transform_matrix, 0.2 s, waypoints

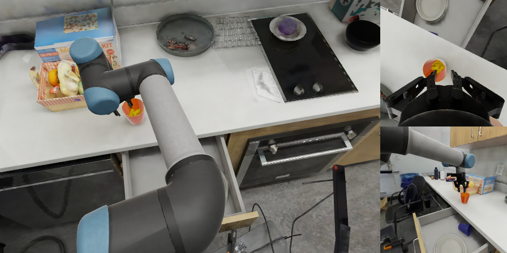R 714 4 105, 1 -14 -99, -15 98 -14, 40. Camera 129 55 891, 45 -24 -86, -47 -88 0
matrix: -0.989 -0.150 0.013 0.714 -0.150 0.979 -0.137 0.004 0.008 -0.137 -0.991 0.105; gripper: 0.040

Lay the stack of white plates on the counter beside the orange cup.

matrix: -0.989 -0.150 0.018 0.714 -0.151 0.979 -0.137 0.005 0.003 -0.138 -0.990 0.109
